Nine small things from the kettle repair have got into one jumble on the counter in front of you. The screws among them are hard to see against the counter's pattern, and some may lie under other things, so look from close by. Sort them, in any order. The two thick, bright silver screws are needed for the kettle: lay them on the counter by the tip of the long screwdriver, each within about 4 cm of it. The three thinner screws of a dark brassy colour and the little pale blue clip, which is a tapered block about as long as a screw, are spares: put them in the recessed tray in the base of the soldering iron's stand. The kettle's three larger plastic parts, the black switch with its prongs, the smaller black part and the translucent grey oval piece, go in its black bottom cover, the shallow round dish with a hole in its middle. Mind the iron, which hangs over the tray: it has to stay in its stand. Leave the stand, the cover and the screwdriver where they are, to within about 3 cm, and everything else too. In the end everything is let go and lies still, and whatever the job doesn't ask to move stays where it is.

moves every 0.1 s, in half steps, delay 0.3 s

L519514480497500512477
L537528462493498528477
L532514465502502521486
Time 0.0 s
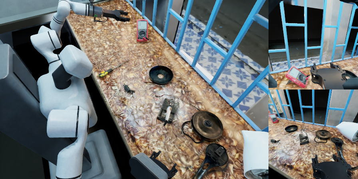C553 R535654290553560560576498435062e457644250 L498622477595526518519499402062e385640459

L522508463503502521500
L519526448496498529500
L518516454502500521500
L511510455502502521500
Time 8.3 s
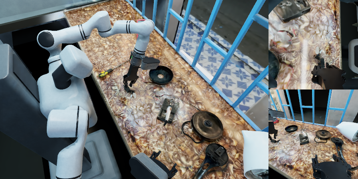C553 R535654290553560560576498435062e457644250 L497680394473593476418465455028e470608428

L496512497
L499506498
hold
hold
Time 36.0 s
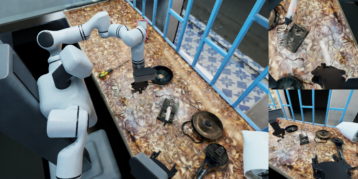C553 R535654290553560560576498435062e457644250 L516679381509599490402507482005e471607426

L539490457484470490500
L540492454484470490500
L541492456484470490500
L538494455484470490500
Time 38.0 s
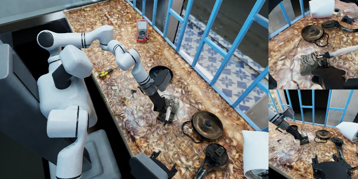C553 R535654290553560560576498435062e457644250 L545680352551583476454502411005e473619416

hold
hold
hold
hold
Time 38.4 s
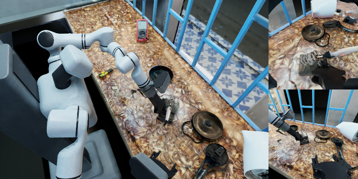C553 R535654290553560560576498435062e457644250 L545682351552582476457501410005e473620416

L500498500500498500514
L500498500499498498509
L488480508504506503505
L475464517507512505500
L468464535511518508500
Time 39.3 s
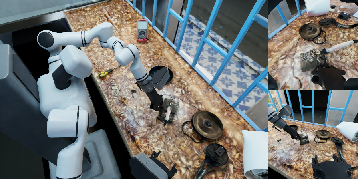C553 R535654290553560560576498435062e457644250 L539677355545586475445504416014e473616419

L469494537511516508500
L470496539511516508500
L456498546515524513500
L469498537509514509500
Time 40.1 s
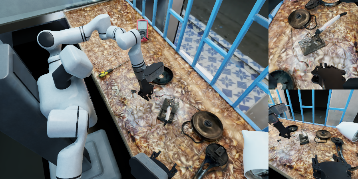C553 R535654290553560560576498435062e457644250 L524676371526595481423508437014e471610427

L455504549515524513500
L467504538511516510500
L472502534511512508500
L465502537512518507500
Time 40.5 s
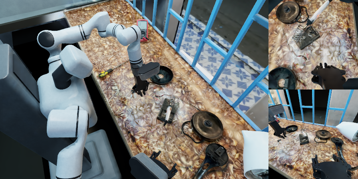C553 R535654290553560560576498435062e457644250 L516677378516598486413507452014e470609429

L467502538512518507500
L480502523507510505500
L485502519504506505500
L484502521506508504500
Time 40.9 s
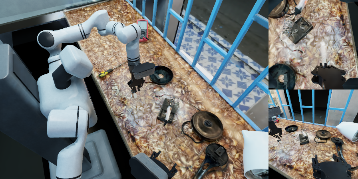C553 R535654290553560560576498435062e457644250 L509678386508599492407505465014e469607430

L484502521507508505500
L485502516506506504500
L488500512505504502500
L488500512504504503500
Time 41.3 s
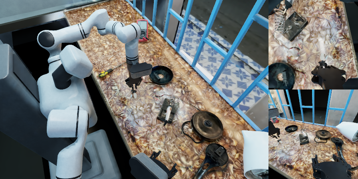C553 R535654290553560560576498435062e457644250 L506678390504600496404503472014e469607431

L489500514504504503500
L489502514504506503500
L492502511
L495500507
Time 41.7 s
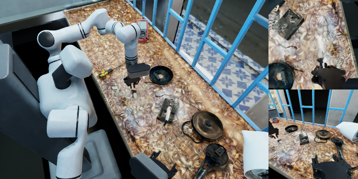C553 R535654290553560560576498435062e457644250 L503678392502600499403502476014e469607431

L497500504
hold
hold
L502510495
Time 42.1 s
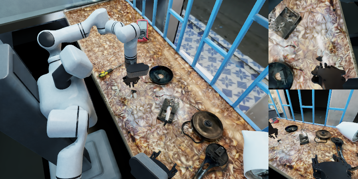C553 R535654290553560560576498435062e457644250 L502678393501600500402501478014e468607432

L503520488
L503522483
L504518485
L504514489
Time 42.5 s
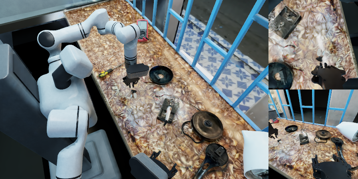C553 R535654290553560560576498435062e457644250 L502680393501600500402501478014e469607432

L503510492
L503510496
L504512498
L502516499
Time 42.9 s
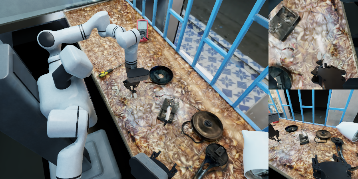C553 R535654290553560560576498435062e457644250 L503683390501600500402501478014e469609430

L500512500
L500506500
hold
hold
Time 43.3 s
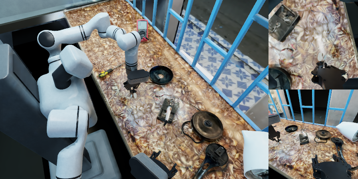C553 R535654290553560560576498435062e457644250 L503685390501600500402501478014e470611430

hold
L502504499502500499495
L502506499502500499495
L501504497500500500495
L500502500500500500495
L500500500500500500495
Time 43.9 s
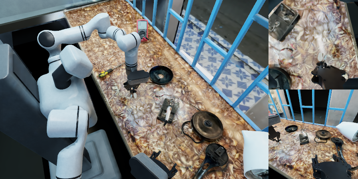C553 R535654290553560560576498435062e457644250 L503686390501600500403501478011e470611430

L500500500500500500495
L500500500500500500495
L508480494497492499495
L517462485496486495506
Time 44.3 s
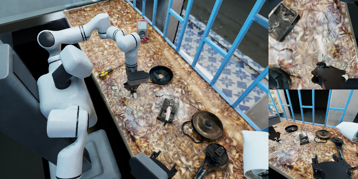C553 R535654290553560560576498435062e457644250 L503686390501600500402501478006e470611429

L536462469491476491500
L546474458488468488500
L552482452487466486500
L552484451487468486500
L553486450487466486500
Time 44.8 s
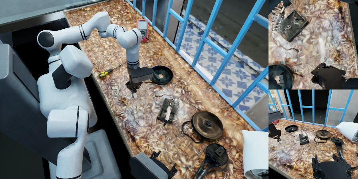C553 R535654290553560560576498435062e457644250 L508681385505600496407504464006e470608427

L553488450487466486500
L553490450487468486500
L553490448487468486500
L553492448488468488500
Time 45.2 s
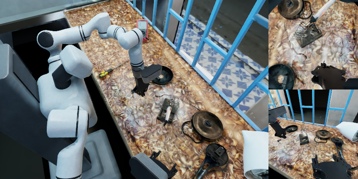C553 R535654290553560560576498435062e457644250 L519678376517598490420508440006e471608423

L553494448488468488500
L551498449487466486500
L549500450489468486500
L527502469494484492500
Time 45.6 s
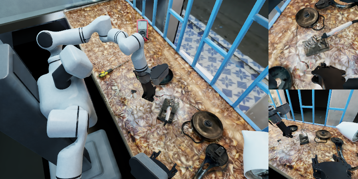C553 R535654290553560560576498435062e457644250 L530676366529595487439508421006e473608417

L525504473495486494500
L532506474492480493500
L529508468492482493500
L517506481496488495500
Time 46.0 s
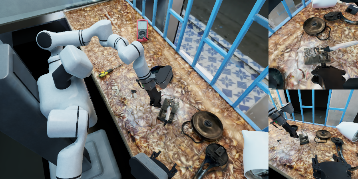C553 R535654290553560560576498435062e457644250 L539676358540591486456506410006e474609411

L510512489498492496500
L509516491498492496500
L506518490496492497500
L507514492497492499500
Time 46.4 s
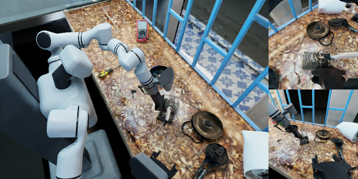C553 R535654290553560560576498435062e457644250 L544677353545588487468503405006e474610406

L506514495499494498500
L505512493498494496500
L505512491496496497500
L504510494497496499500
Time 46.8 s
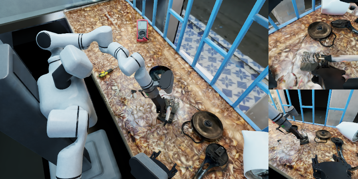C553 R535654290553560560576498435062e457644250 L546680352547587488473502404006e474612404

L504506498
hold
hold
hold
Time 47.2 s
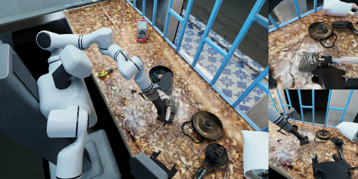C553 R535654290553560560576498435062e457644250 L547682351549586489477500403006e474614403

hold
L500500500500500500514
L500498500500500500507
L489480505501500502500
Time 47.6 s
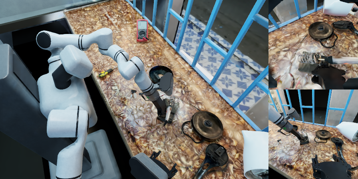C553 R535654290553560560576498435062e457644250 L547682351549586489477500403006e474614403

L478464510503500505500
L460466524503498512500
L446480535503498516500
L440486540504498518500
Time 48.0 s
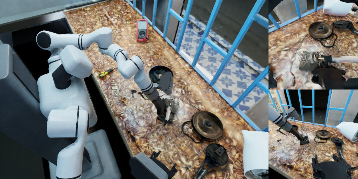C553 R535654290553560560576498435062e457644250 L545680351548587489477501403014e474612404

L441492544504498518500
L440496542502498517500
L439498545502498519500
L465498528503498510500
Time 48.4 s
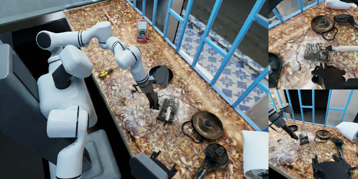C553 R535654290553560560576498435062e457644250 L534676358538592492478501403014e474609408

L466498525503498510500
L448502534503498516500
L441502544504498518500
L441502544504498518500
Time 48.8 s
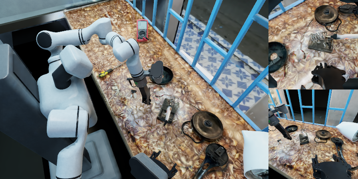C553 R535654290553560560576498435062e457644250 L524676365528596494479500402014e473608414

L440502542504498518500
L445502538503498516500
L464502526501498511500
L471502523502498508500
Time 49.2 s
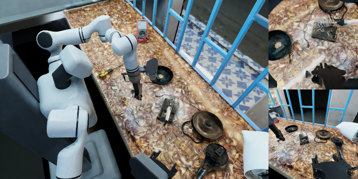C553 R535654290553560560576498435062e457644250 L512677373516599497480501402014e473608418

L470502521502498508500
L473502518502500508500
L478502515501500506500
L482500513501500506500
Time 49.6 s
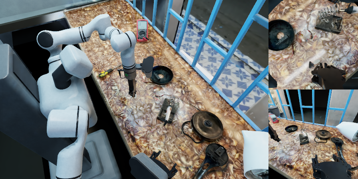C553 R535654290553560560576498435062e457644250 L505677378508600499481501402014e472608422

L486500511
L486500509500498504500
L485500510
L486500511502500504500
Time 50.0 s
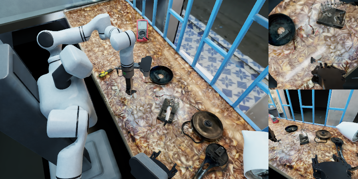C553 R535654290553560560576498435062e457644250 L501678381504600500481501402014e471609424

L488500508
L493500503
L497500504e498490505
Le498490505
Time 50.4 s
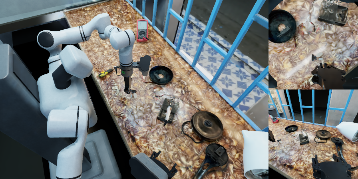C553 R535654290553560560576498435062e457644250 L498678382502600500481501402014e471609425

hold
hold
hold
hold
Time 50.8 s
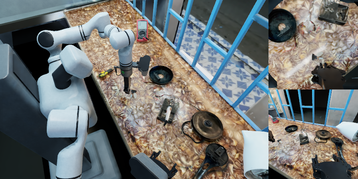C553 R535654290553560560576498435062e457644250 L498678383501600501481501402014e471608426

L500516500499500503510
L503526501499500503510
L504528500500498500507
L504524498
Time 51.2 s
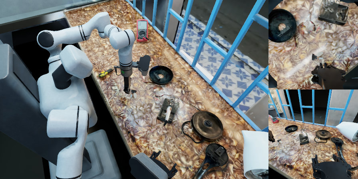C553 R535654290553560560576498435062e457644250 L498678383501600501481501402015e471608426

L502520499
L502514499
L500514500
L500514500
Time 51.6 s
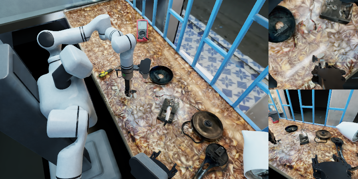C553 R535654290553560560576498435062e457644250 L498683383501600501482501402023e471611426

L500516500
L499512498
L499506498
hold
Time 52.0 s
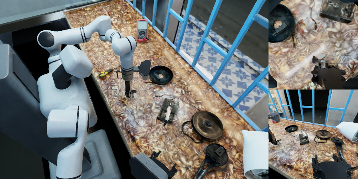C553 R535654290553560560576498435062e457644250 L499686383501600501482501402023e471612426

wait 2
L506502499
L513502498
L516502497
L510500497
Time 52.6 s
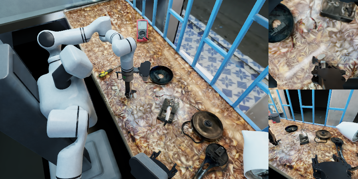C553 R535654290553560560576498435062e457644250 L499687383501600501481501402023e471613426

L504500498
hold
hold
hold
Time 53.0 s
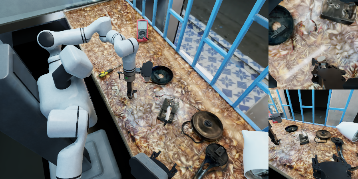C553 R535654290553560560576498435062e457644250 L501687383501600501482501402023e471613425

L500502500500500500495
L500502500500500500495
L500502500500500500492
L500502500500500500492
L500502500500500500492
L500500500500500500495
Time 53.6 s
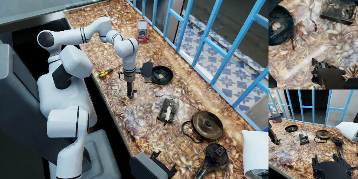C553 R535654290553560560576498435062e457644250 L501687382501600501482501402019e471613425

L501476497496500497506
L505450496493502495500
L536432478484502485500
L563428461475502476500
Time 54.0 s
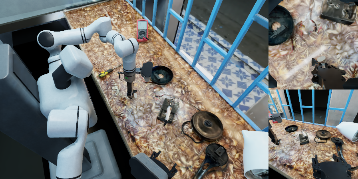C553 R535654290553560560576498435062e457644250 L501687382501600500482500402019e471613425

L569450453476500478500
L563476461482500482500
L560486458483500484500
L537492471489502490500
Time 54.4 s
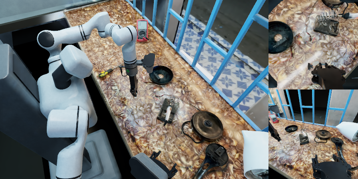C553 R535654290553560560576498435062e457644250 L509675376512598487479490403019e470609428

L538498473487502491500
L551500462482500486500
L560500458481500485500
L537500471489502490500
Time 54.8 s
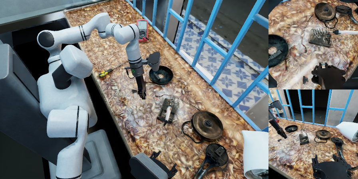C553 R535654290553560560576498435062e457644250 L520672369522595477476482404019e470610428

L539504470487500491500
L551506462483500488500
L551508462483500488500
L536508469489500490500
